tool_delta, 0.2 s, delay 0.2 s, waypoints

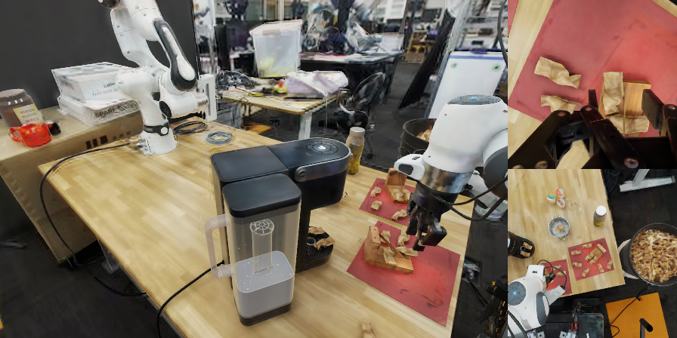R 385 467 451, 0 100 2, -19 2 -98, 48. Camera 542, -1 50 87, 100 2 0

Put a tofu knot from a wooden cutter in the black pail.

R498502539497501501499
